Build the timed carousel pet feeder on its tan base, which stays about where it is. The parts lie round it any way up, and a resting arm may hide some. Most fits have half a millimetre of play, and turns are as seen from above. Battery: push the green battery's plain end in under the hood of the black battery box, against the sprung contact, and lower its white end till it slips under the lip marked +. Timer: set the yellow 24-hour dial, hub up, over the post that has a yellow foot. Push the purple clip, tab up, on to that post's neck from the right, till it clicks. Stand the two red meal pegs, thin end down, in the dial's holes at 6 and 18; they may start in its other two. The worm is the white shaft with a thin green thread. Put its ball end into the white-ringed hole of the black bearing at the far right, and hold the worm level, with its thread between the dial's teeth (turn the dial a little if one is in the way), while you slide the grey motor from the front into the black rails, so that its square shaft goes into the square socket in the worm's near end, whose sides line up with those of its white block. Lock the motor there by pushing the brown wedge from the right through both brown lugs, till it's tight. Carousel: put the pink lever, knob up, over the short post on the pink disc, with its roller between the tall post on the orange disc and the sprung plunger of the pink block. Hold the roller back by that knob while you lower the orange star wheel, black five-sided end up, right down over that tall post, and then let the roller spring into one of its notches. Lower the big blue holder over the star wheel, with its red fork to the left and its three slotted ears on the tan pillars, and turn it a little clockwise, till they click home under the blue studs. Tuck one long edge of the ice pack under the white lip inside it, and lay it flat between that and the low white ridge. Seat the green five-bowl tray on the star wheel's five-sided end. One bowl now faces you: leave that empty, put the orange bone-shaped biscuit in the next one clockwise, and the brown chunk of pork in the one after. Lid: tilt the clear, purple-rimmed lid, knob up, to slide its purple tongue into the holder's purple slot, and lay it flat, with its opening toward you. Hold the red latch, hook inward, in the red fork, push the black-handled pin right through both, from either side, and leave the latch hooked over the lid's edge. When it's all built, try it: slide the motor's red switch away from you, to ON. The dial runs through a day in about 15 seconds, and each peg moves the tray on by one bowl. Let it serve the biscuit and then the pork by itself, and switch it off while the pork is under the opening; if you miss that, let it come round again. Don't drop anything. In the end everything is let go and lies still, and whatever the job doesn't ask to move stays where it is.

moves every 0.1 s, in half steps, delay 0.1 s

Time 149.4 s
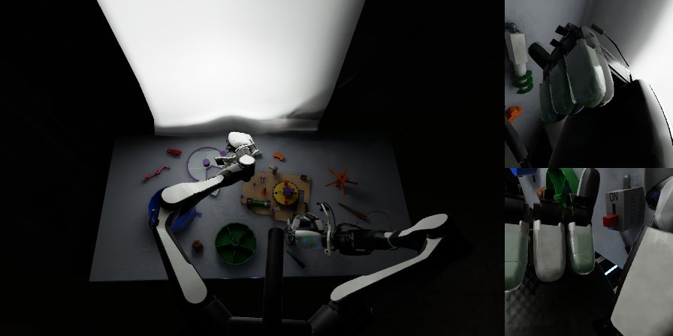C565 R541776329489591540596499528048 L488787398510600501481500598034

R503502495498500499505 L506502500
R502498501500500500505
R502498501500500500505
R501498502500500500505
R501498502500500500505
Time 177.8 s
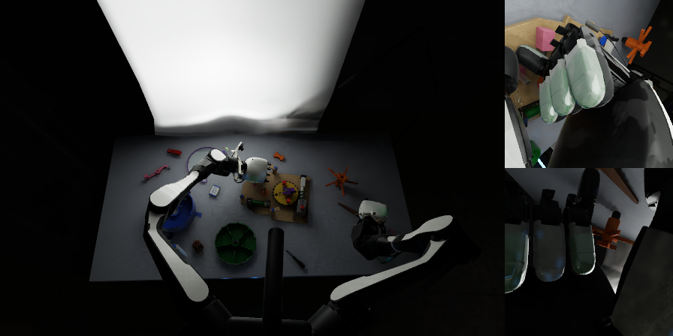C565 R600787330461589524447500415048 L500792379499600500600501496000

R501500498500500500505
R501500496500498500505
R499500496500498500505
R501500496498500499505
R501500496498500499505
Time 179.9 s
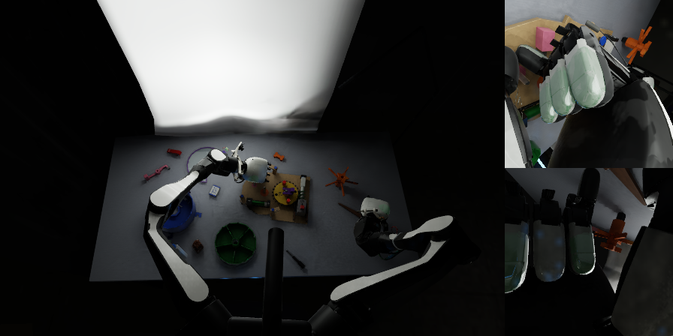C565 R604788334462590524448501415045 L500792379499600500600501496000

R507520527499500502487
R509522527500498500491
R507516520
R499518510
R497518505
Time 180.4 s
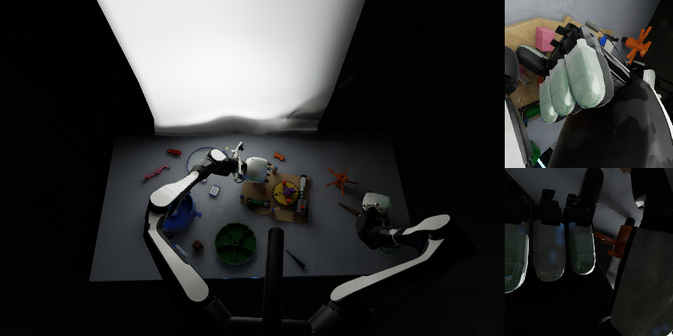C565 R606791339462589524448500415033 L500792379499600500600501496000

R495520503
R498520501
R498518501
R498514499500500500491
R500512500499500502491
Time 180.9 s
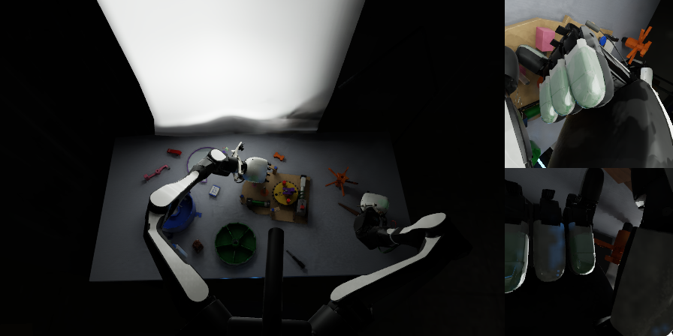C565 R606794340462589524448501415031 L500792379499600500600501496000

R499514498498500501485
R497514495496500501489
R496512493496500501479
R494510492498500501483
R494510492497500503487
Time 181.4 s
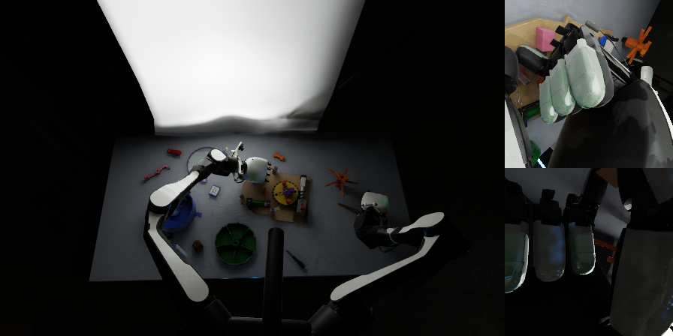C565 R607795341462589525448502415016 L500792379499600500600501496000

R494510492495500503487
R494510492496500501487
R492510492
R492510492
R494510492
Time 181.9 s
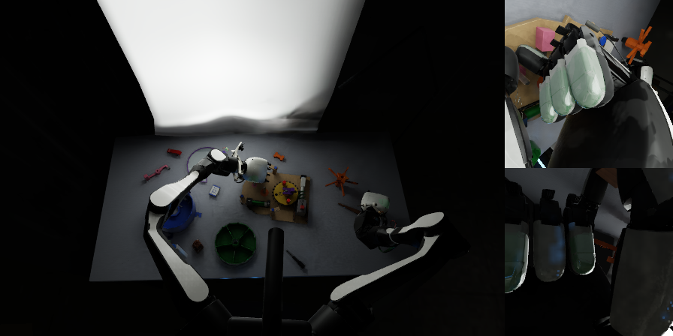C565 R607795341463589526448503415016 L500792379499600500600501496000

R494510492
R494510492
R494510492
R492510492
R494510492
R490482491495496503490
R484456490496494501490
R442450478497476503490
R407452476501462502490
R392478470499458504490
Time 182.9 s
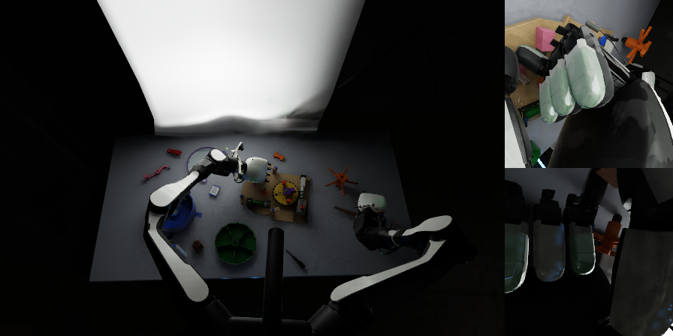C565 R597788336460590516461499408016 L500792379499600500600501496000

R390500471496462507490
R419516485497476505490
R439526496498490506490
R466518504
R484508504
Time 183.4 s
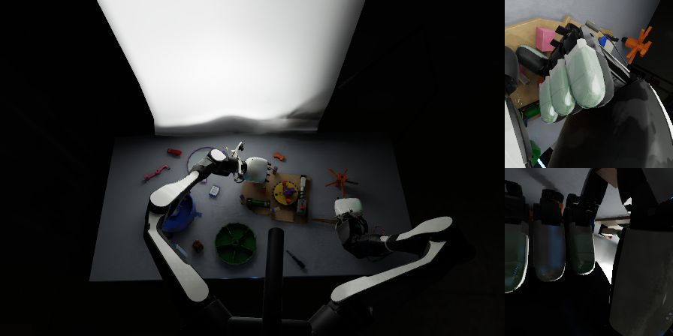C565 R580791332454589505479495402016 L500792379499600500600501496000

R497500505
R502498507
R502496507
R502496507
R502496507
R500498506
R500498506
R502498507
R503498505
R503498505
R501496504
R501496504
R501498504
R503498505
R503498505
R501498504
R501496504
R501496504
R501498504
R501498504
R503498505
R501498504
R501498504
R501498504 L500510500
R501498504 L500518500
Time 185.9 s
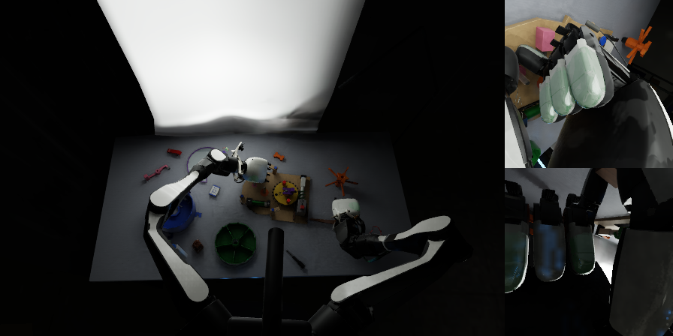C565 R579792332454589505479495402016 L500792380499600500600501496000

R501498504 L501516498
R501498504 L497514495
R501498502 L495512495
L493514494
L492516492
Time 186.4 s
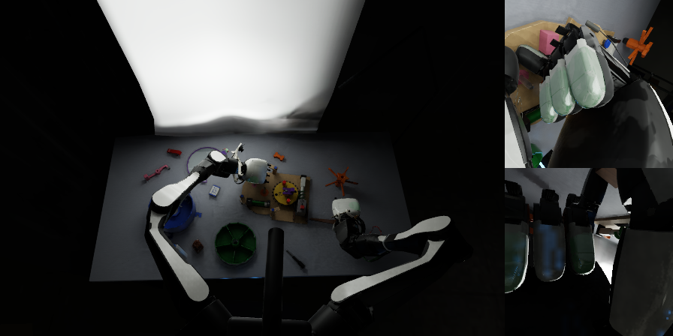C565 R579791332454589506479495402016 L500794379501600500600499496000

L488520489
L487524488
L487524488
L488522489
L488522489498502506500
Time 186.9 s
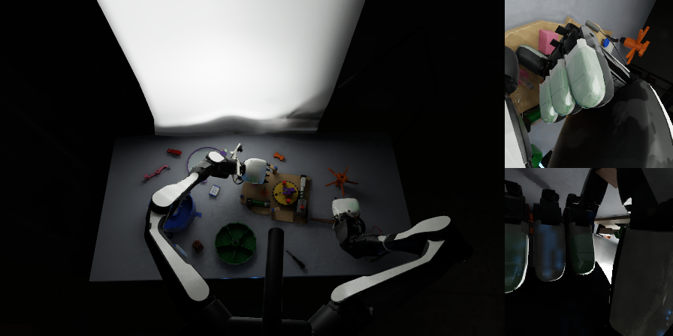C565 R579791332454589506479495402016 L500794379503600501600497496000

L488522489498502506500
L488522489498502506500
L488522489498502506500
L487522488498502508500
L488522489498502508500
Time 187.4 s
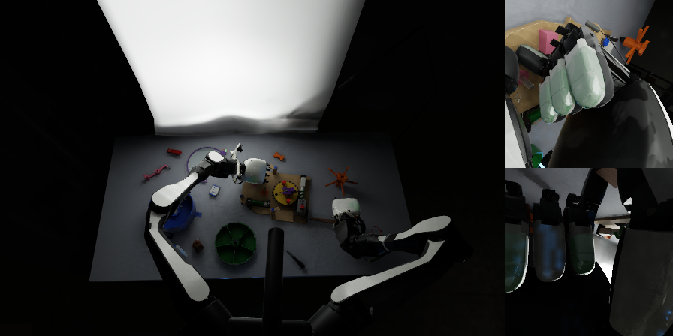C565 R579791332454589506479495402016 L500794379504600501600496496000

R495500503505502503490 L488522489498502508500
R489500503510506509490 L488522489498502508500
R494502500507504506490 L488522489498502508500
R497504495 L488522489498502508500
R499502496 L488522489498502506500
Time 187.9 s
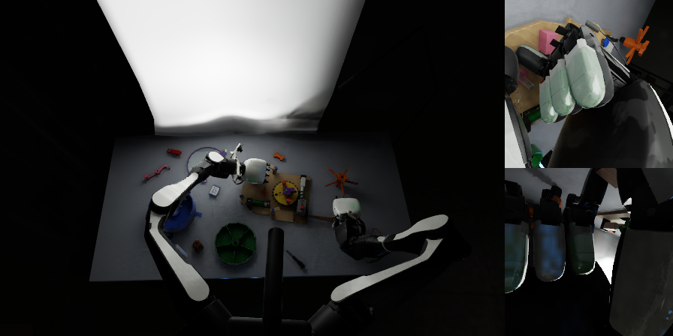C565 R579791334451587512476499403016 L500794379503600501600497496000

L488522489498502506500
L488522489498502508500
L488522489498502508500
L488522489498502508500
L488522489498502508500
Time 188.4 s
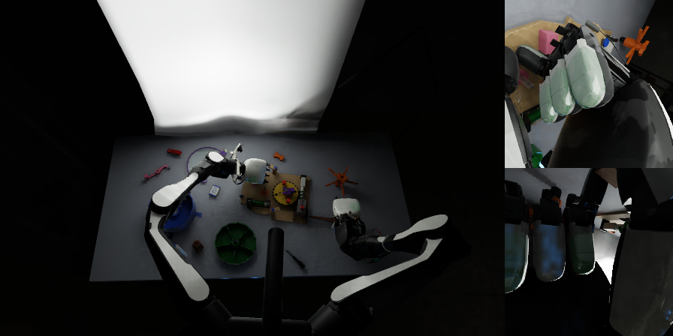C565 R578791333451586511476499403016 L500794379504600501600497496000

L488522489498502508500
L488522489498502506500
L488522489498502506500
R498500499 L488522489498502508500
L488522489498502508500
R498500499 L488522489498502508500
R496500499 L488522489498502508500
R492500500 L488522489498502508500
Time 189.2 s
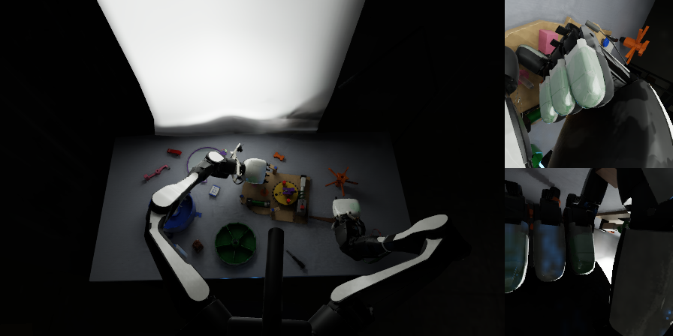C565 R578791333451586511476499403016 L500794379504600500600496496000

R492502500 L488522489498502508500
R489500501 L488522489498502508500
R489500503 L488522489498502506500
R487500503 L488522489498502506500
R484500504 L488522489498502508500
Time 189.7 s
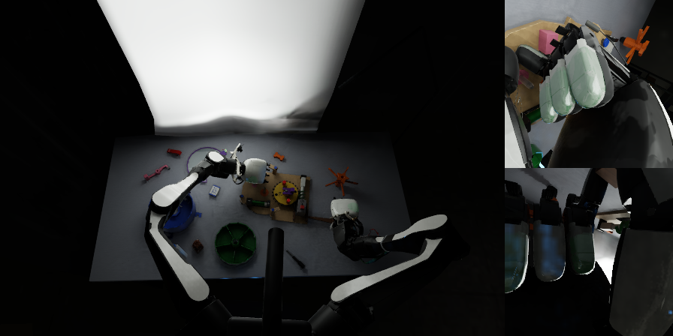C565 R577791333452587511476499403016 L500794379504600500600496496000

R482500504 L488522489498502508500
R485500502 L488522489498502508500
R485500502 L488522489498502508500
R484498504 L488522489498502506500
R484498504 L488522489498502506500
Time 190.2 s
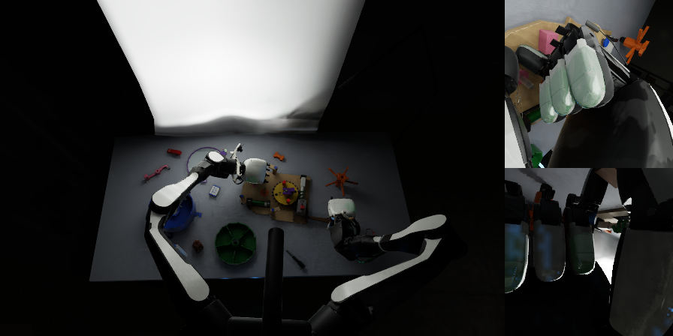C565 R574791333452587511476499403016 L500794379504600500600497496000

R482498504 L488522489498502508500
R481500503 L488522489498502508500
R482500504 L488522489498502508500
R481500503 L488522489498502508500
R482500504 L488522489498502508500
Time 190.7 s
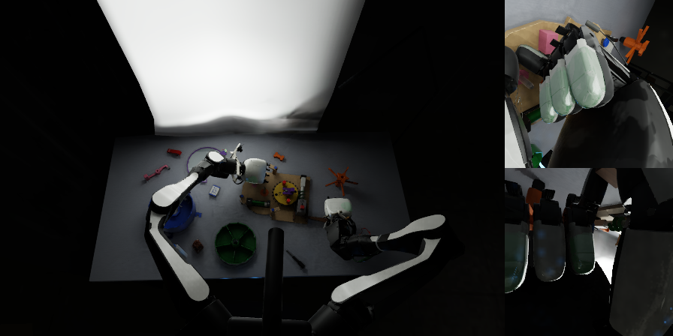C565 R571791334451587511476499403016 L500794379504600500600496496000

R482500504 L488522489498502508500
R482500504 L488522489498502506500
R482498504 L488522489498502506500
R485498502 L488522489498502508500
R482498504 L488522489498502508500
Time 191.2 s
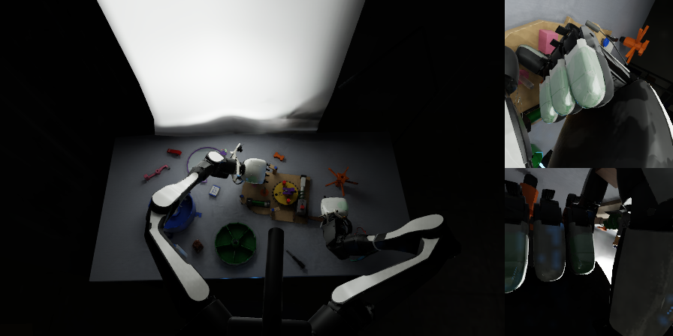C565 R568791334451587511476499403016 L500794379504600500600496496000

R481500503 L488522489498502508500
R482500504 L488522489498500508500
R482500504 L488522489498502508500
R482498504 L486522490498502508500
R482498504 L486522490498502506500
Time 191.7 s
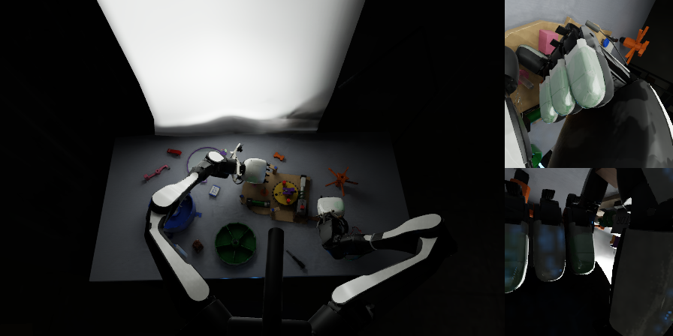C565 R565791335452587511476499403016 L500794379504600500600496496000

R482500504 L488522489498502506500
R482500504 L488522489498502508500
R484500504 L488522489498502508500
R489500503 L488522489498502508500
R493500502 L488522489498502508500
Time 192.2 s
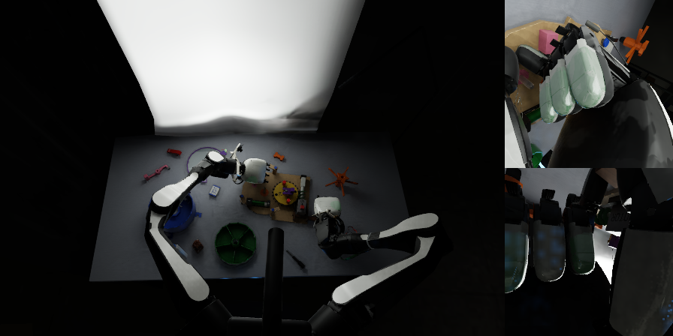C565 R562791335452587511476499403016 L500794379504600500600496496000

R495500503 L488522489498502508500
R496500501 L488522489498502508500
R498500501 L488522489498502506500
R498500501 L488522489498502506500
L488522489498502508500
L488522489498500508500
L488522489498500508500
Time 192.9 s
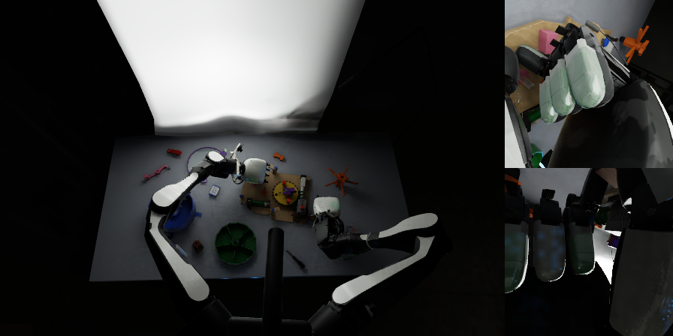C565 R562791335452587511476499403016 L500794379504600500600496496000

L486522490500502508500
L486522490500502508500
L486522490498502508500
L486522490498502508500
L488522489498502506500
R496500501 L488522489498502506500
R493500502 L488522489498502508500
R491500502 L488522489498502508500
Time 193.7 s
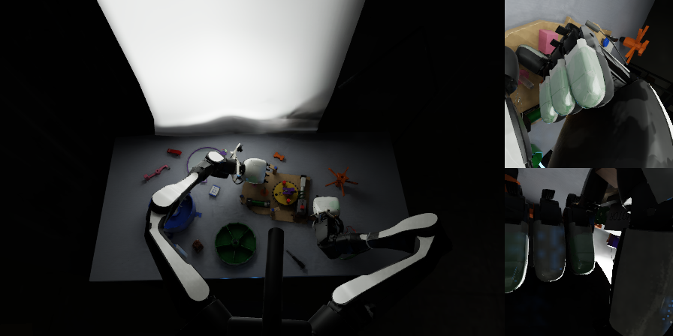C565 R561792335451587511476499403016 L500794379504600500600496496000

R491500502 L488522489498502508500
R491500502 L488522489498502508500
R489500503 L488522489498502508500
R489500501 L488522489498502508500
R487500503 L488522489498502506500
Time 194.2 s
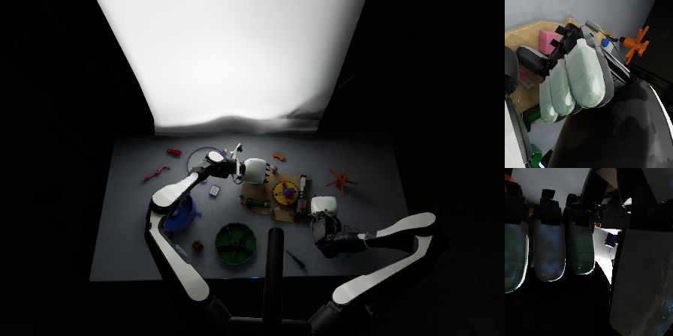C565 R559791335452587511476499403016 L500794379504600500600496496000

R485500502 L488522489498502506500
R482500504 L488522489498502508500
R479500503 L488522489498502508500
R476500504 L488522489498502508500
R500500500500500500490 L488522489498502508500
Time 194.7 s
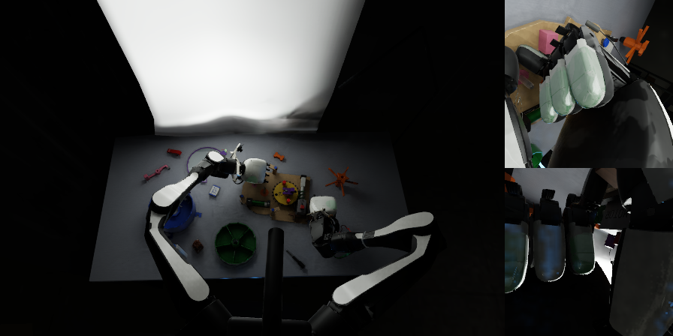C565 R559791335454588512474499403016 L500794379504600500600496496000

L488522489498502508500
L488522489498502506500
L488522489498502506500
L488522489498502508500
L488522489498500508500
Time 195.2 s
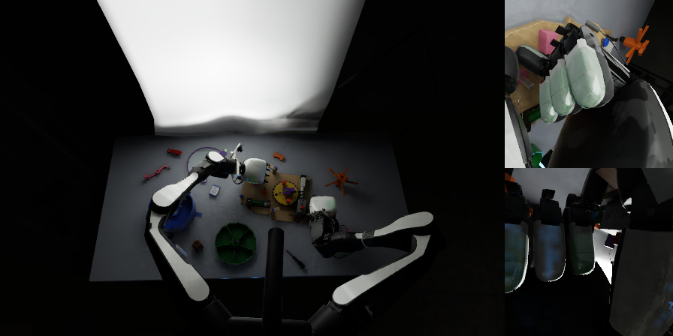C565 R559792335454588512474499403016 L500794379504600500600496496000

L488522489498500508500
R498500501500500500515 L486522490500502508500
R498500501500500500515 L486522490500502508500
R498500499500500500512 L486522490498502508500
R502500499501500498508 L486522490498502508500
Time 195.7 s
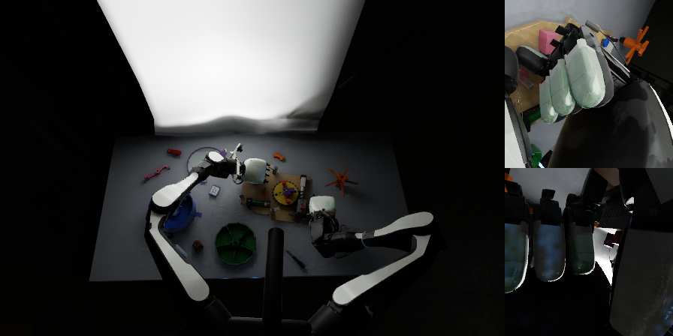C565 R558791336452587511476499403019 L500794379504600500600496496000

R507500498499502498506 L488522489498502506500
R507502498499502498505 L488522489498502506500
R506502500499502498505 L488522489498502508500
R507500498499502498505 L488522489498502508500
R507500498501502498505 L488522489498502508500
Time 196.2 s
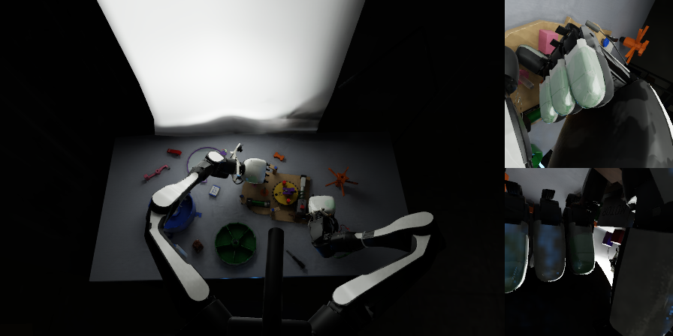C565 R557791336452587511476499403021 L500794379504600500600496496000

R507500498501502498505 L488522489498502508500
R509502498499502496505 L488522489498502508500
R509502498 L488522489498502508500
R509502498 L488522489498502506500
R507502498 L488522489498502506500
